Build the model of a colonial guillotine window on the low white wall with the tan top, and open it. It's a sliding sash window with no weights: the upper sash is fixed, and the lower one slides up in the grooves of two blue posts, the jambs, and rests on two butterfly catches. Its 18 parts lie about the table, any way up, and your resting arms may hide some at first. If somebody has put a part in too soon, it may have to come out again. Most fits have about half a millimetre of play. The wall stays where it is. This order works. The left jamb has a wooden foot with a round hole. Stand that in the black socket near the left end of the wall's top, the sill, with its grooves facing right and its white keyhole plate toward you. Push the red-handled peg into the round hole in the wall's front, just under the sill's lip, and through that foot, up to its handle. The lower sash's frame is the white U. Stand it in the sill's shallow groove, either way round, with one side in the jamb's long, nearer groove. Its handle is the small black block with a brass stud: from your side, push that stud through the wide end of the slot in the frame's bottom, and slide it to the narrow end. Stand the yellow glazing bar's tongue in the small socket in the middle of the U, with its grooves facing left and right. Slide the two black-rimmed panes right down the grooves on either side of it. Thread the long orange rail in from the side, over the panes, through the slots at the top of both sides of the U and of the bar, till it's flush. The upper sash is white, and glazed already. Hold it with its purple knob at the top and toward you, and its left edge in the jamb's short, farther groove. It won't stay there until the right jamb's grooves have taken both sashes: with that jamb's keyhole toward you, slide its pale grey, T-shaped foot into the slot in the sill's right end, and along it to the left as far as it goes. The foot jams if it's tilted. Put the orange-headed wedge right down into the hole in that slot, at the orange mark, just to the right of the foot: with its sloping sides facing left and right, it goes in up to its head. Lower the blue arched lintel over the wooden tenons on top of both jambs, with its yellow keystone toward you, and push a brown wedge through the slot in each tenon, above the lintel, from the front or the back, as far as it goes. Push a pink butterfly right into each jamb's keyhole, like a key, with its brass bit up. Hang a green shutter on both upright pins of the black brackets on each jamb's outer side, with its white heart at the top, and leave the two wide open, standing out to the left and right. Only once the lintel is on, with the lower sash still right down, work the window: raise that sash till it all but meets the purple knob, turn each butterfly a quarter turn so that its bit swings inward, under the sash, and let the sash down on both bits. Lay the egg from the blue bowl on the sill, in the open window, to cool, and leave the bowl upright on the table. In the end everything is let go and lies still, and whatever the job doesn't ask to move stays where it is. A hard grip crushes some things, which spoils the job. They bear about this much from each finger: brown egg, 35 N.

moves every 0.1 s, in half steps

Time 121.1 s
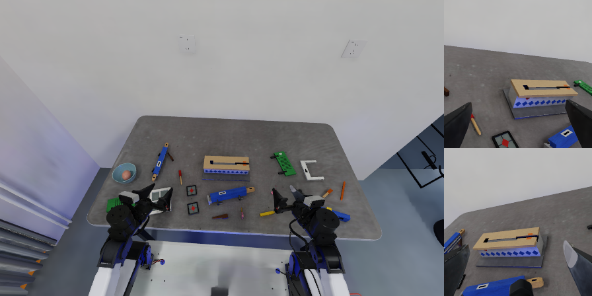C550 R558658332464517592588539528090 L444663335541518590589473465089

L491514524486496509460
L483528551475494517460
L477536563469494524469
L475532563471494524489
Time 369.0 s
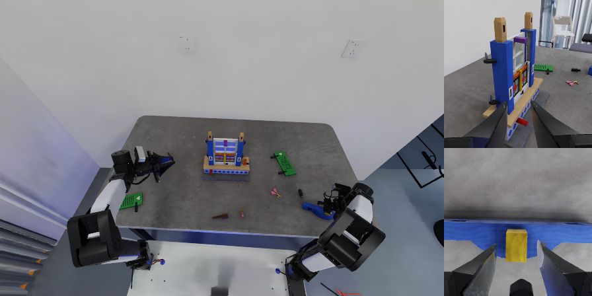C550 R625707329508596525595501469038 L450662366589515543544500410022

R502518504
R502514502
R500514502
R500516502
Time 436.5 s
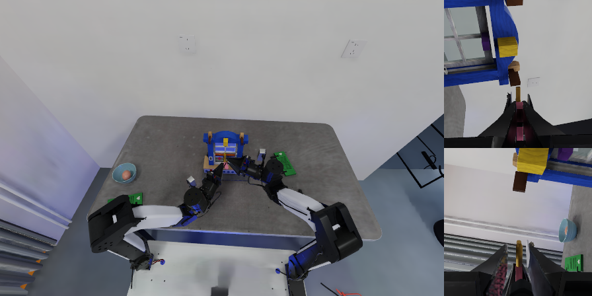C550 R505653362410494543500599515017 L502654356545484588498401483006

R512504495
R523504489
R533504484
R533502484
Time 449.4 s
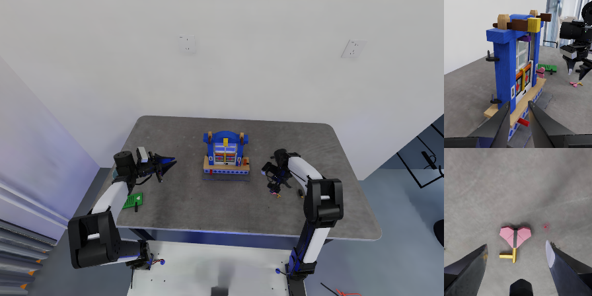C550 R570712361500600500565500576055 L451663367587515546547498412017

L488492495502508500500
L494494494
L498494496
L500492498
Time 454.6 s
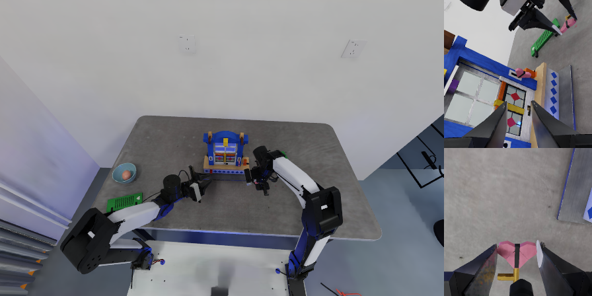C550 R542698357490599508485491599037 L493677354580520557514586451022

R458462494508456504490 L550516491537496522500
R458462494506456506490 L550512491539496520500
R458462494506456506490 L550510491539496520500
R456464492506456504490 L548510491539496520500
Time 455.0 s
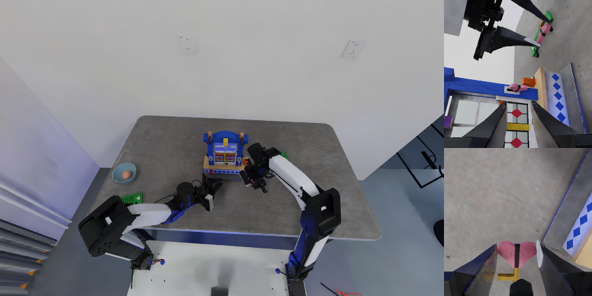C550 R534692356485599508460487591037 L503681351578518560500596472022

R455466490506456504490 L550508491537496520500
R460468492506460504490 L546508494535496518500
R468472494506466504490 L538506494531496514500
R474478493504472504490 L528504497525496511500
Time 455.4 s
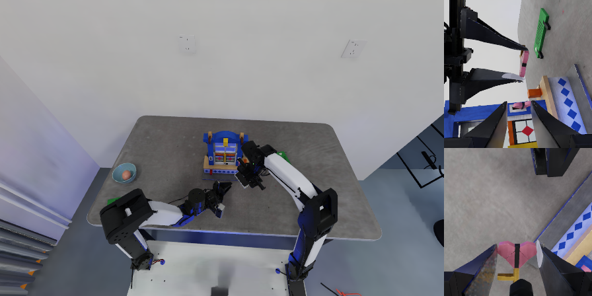C550 R527688355482598508441483579037 L512684349576515563487599492022

R484484495502482502490 L516500499514496505500
R492490496500490502490 L512500499512496505500
R498492498 L514502497512496505500
R498492498 L514504495512496505500
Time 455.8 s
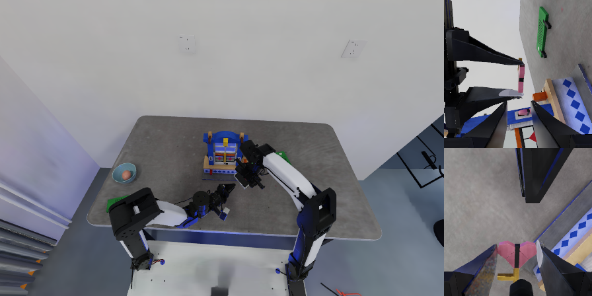C550 R525687355482598507436483575037 L516685348576513564483598500022

R498492500 L512502497510496503500
R498492500 L510502499508496504500
R500494500 L510502499508498504500
R500496500 L510504497510498503500
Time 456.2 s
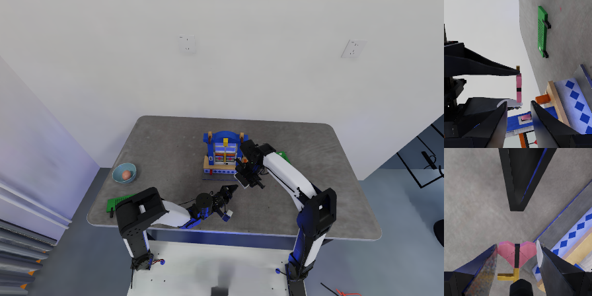C550 R525687355481598507436483575037 L518686348575512565480598505022

L506502498506498502500
hold
L498498502
hold
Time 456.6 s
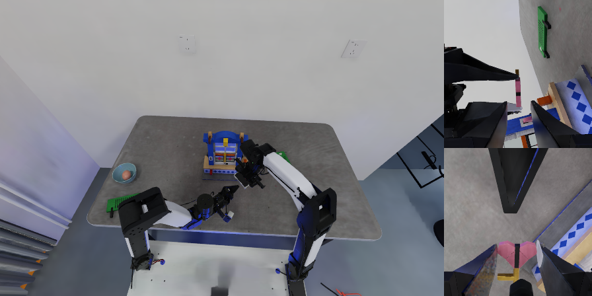C550 R525687355481598507436482575037 L519686347575512565478597508022

hold
hold
hold
hold
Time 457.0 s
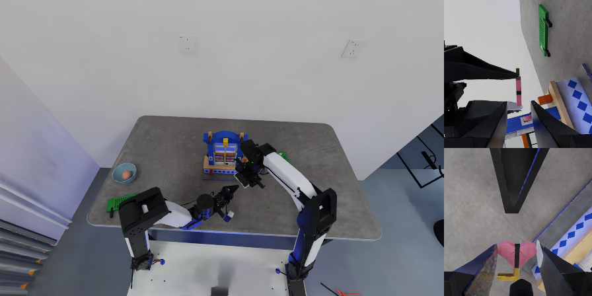C550 R525686355481598507436482575037 L519686347575511566479597508022

hold
L509500512
L517500519
L513502517
L513504513
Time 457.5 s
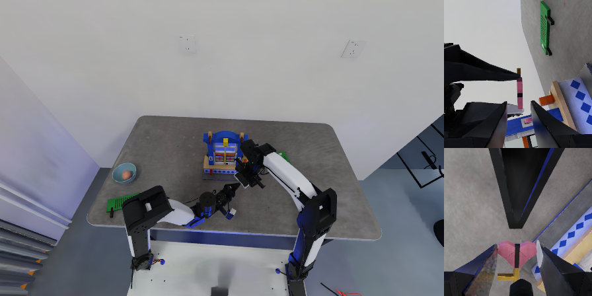C550 R525686355481598507436482575037 L521686350574511567479597508022

L515504513
L515504513
L511504511
L511504511
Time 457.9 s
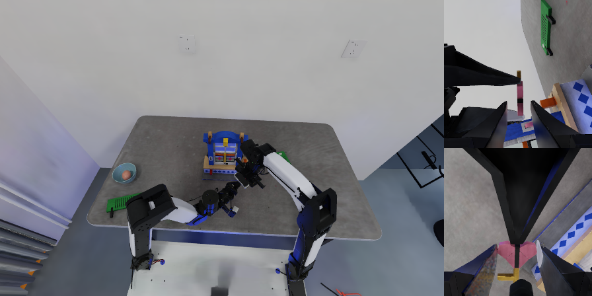C550 R525686355481598507436482575037 L524686353574511567479598507022

L513504509
L515504509
L508504506
L504504502
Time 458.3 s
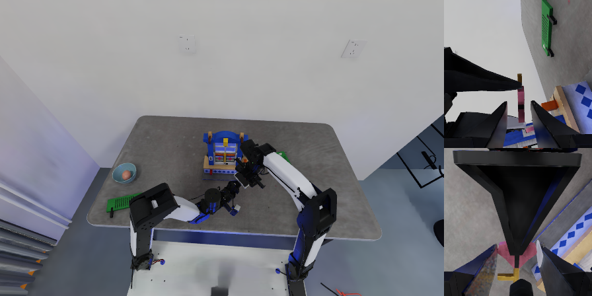C550 R525686355481598507436482575037 L525686354574511567479598507022

hold
L500502502500504500477
L500502502500504500477
L502502500500502500490
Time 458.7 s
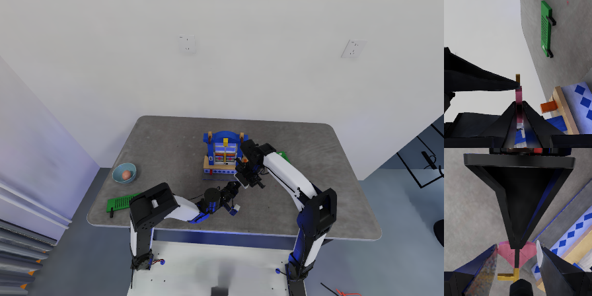C550 R525686355481598507436482575037 L525687354574511566479597507006

L502500500500500500495
L500500500500500500495
L500500500500500500495
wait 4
R500500498500500500514
R500500498500500500514
R500500498500500500512
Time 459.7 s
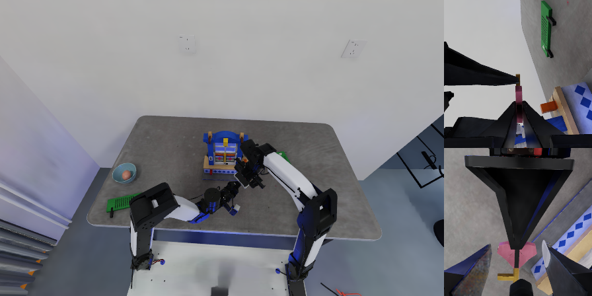C550 R525686355481598507436482575048 L525687354574511566479598507006

hold
hold
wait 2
R502490500
R504478500
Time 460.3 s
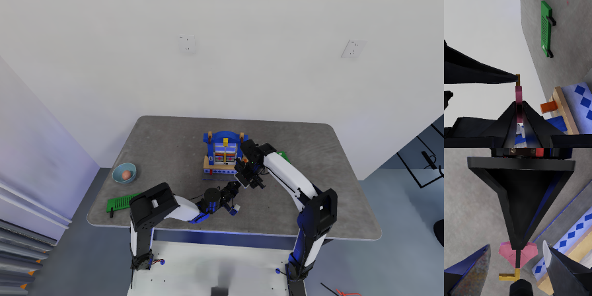C550 R525686355481598507436482575050 L525687354574511566479598507006

R506470500
R508470498
R516476499497510512500 L492502508489492491495
R520482499495518524500 L483504517481484481495
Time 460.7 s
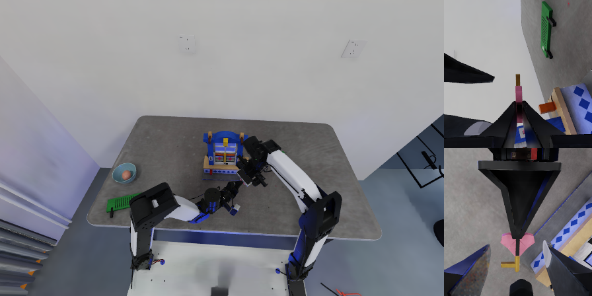C550 R527680354477597506439480577050 L525687355574511567482598504006

R520486503494524532500 L475504523475478473495
R516486503496524534500 L471502526474476469495
R514484505496524534500 L469500528476476467495
R514480505496524534500 L469502526476476465495
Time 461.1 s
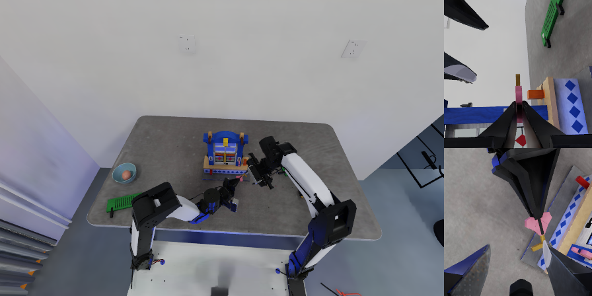C550 R532678354458591508457472586050 L521688359565510575500599487006

R514480505494524534500 L469500524478478465495
R516482505494524534500 L469500524478478465495
R516482505494524534500 L467500524478476463495
R516480507496524534500 L467500522480476463495
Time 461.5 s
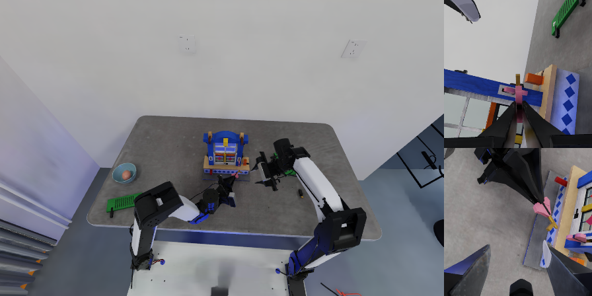C550 R535675354444582512474470592050 L516688362558508581520595476006

R516480507496524536500 L465502520482478463495
R518478507496524536500 L465500520482478463495
R518478507496522534500 L465500520482478461495
R518478507496522534500 L465500518484478461495
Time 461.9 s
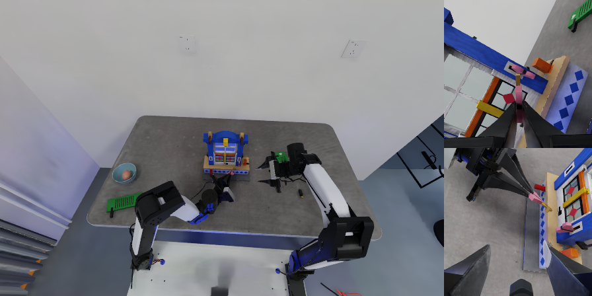C550 R540672355430568519496469595050 L511689365548506587544585470006

R518480507496524534500 L463502516486478461495
R518478507496524534500 L463502516486478461495
R520476507496524534500 L463500516486478459495
R520476507494524534500 L463502514488478459495
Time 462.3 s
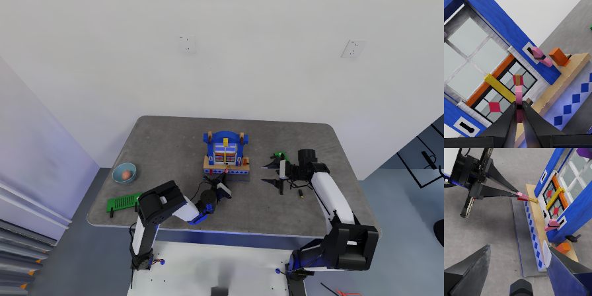C550 R544669355420551530520475595050 L504690368536504593569566470006

R522478509494524534500 L463502512490478458495
R522478509496524534500 L461502512490478458495
R524476509496524534500 L460502510492478458495
R525474511496524534500 L460504510492480458495
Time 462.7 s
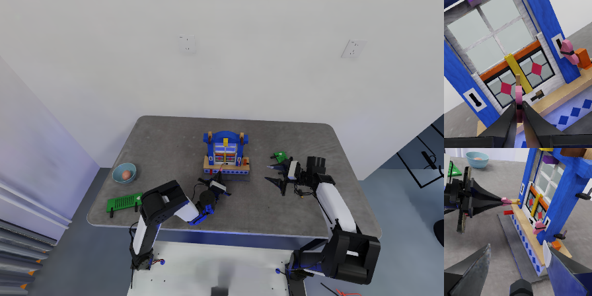C550 R548667355416537540537484592050 L499690370526503596584548476006

R525476511496524534500 L460504508494480458495
R525476511496524534500 L460502508494480458495
R524474507496524532500 L460502506496480458495
R524472505498522530500 L464502506496482462495
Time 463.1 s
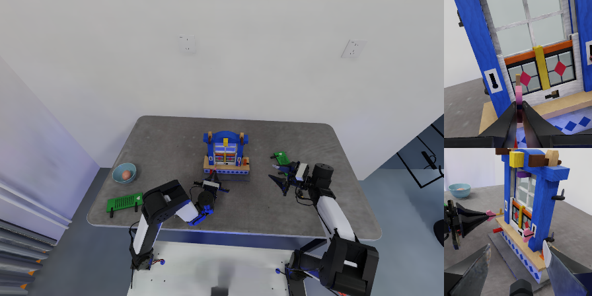C550 R553664356418519553554499584050 L492691371514501599597521486006

R518476505499516522500 L472502505499486472495
R510484505501508512500 L480502509499490482495
R504490504 L485502513499492486495
R502494504 L485502513499492488495
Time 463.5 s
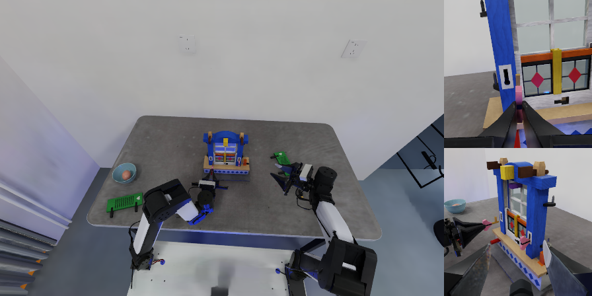C550 R555662356419513557558504582050 L489691373509500600599508491006

R502496504 L485504513499492488495
R504496504 L485504513499492488495
R502498504 L487502513499494490495
L490500507500496496495
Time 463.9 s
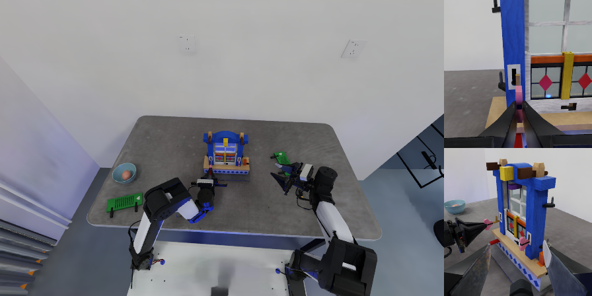C550 R555661356419513557558503582050 L488692375506500600600501494006

L494502502
L496502500
L496502500
L496502500
L496502500
L496502500
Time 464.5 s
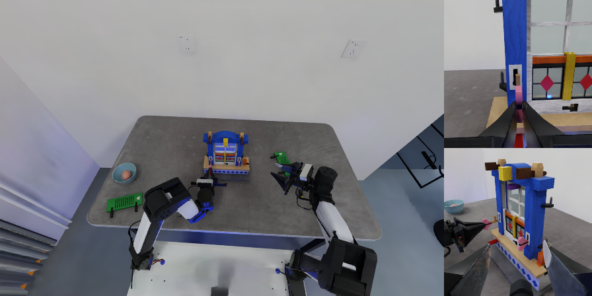C550 R555661357419513558558503581050 L488692375505500600600501495006

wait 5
L498498500
L498498502498500498495
hold
hold
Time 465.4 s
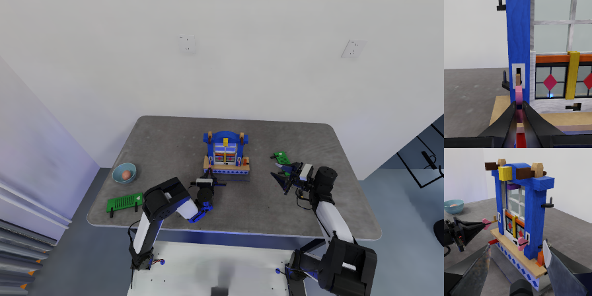C550 R555661357419513558558503581050 L487692376504501600600501496006

hold
hold
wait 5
L502498500
L502498502
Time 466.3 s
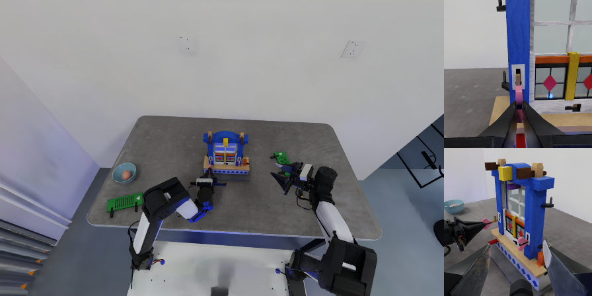C550 R555661357419513558558503581050 L487692376504501600600501496006

L502500506
L500500508
L499502510
L502504508
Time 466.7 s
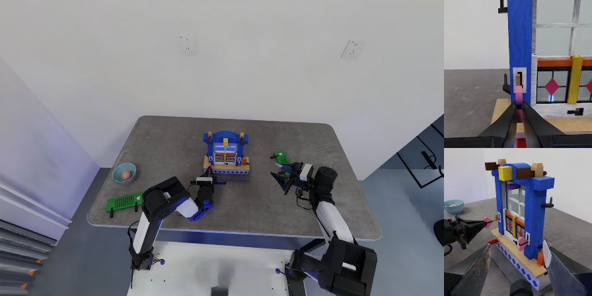C550 R555661357419513558558503581050 L487691377504501600600500496006

L502502508
L501502510
L501504510
L501502512
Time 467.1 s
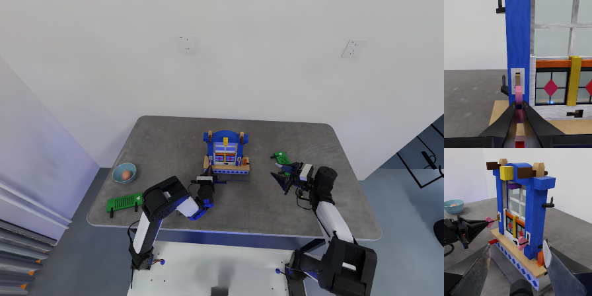C550 R555661357419513558558503581050 L487691378504501600600500496006

L501504512
L499504512
L501504512
L501504512
L499504512
L499504512
L501504512
L501504512
L499504512
L499504512
L501504512
L501504512
L499504512
L501504512
L500504506
L498504502
